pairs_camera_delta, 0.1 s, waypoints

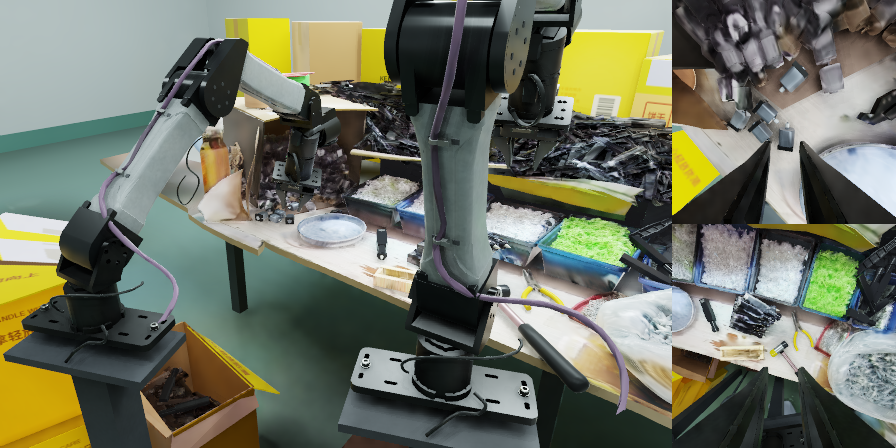R 272 -94 691, 17 69 70, 91 17 -39, 30. L -99 -43 1064, -20 74 64, 98 17 12, 29. Camera 426, 0 -92 -40

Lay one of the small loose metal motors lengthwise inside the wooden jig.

R: position x=+1 y=+0 z=+0 rotation rx=+0.0 ry=-0.2 rz=-0.2 grip=+1 | L: position x=-2 y=+23 z=+7 rotation rx=-1.0 ry=+0.4 rz=+0.5 grip=-1
